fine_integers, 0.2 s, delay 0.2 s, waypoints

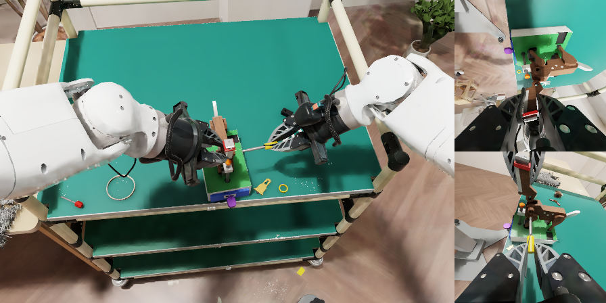R 554 -120 124, 4 72 -70, 97 12 19, 12. L 519 -19 178, 20 -68 -70, 98 11 17, 21. Camera 179 6 746, 51 -5 -86, -9 -100 1
55399,-12029,12358,-16033,-19659,-8717,1169,51880,-1945,17751,16675,17393,-5013,2081

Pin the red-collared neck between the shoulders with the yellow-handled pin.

55447,-11950,12441,-16042,-19652,-8732,0,52079,-1962,17151,16721,17447,-4908,0
